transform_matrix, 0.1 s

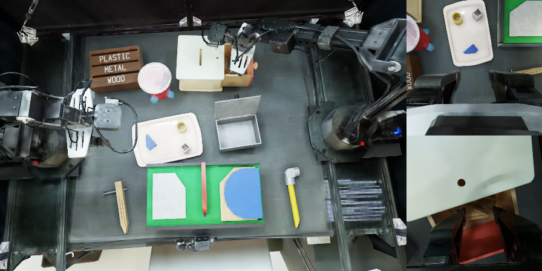R 247 -138 67, 15 20 -97, 94 -34 8, 43. L -7 217 217, -1 -30 -95, -100 3 0, 42. Camera -168 -18 852, 21 -1 -98, -6 -100 -1
right matrix: 0.315 0.937 0.153 0.247 0.918 -0.341 0.201 -0.138 0.241 0.077 -0.968 0.067; gripper: 0.043
left matrix: -0.033 -0.999 -0.007 -0.007 -0.953 0.034 -0.302 0.217 0.302 -0.003 -0.953 0.217; gripper: 0.042

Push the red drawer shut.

right matrix: 0.313 0.936 0.158 0.241 0.914 -0.343 0.219 -0.141 0.259 0.076 -0.963 0.114
left matrix: -0.038 -0.999 -0.009 -0.008 -0.958 0.039 -0.283 0.218 0.283 -0.002 -0.959 0.211
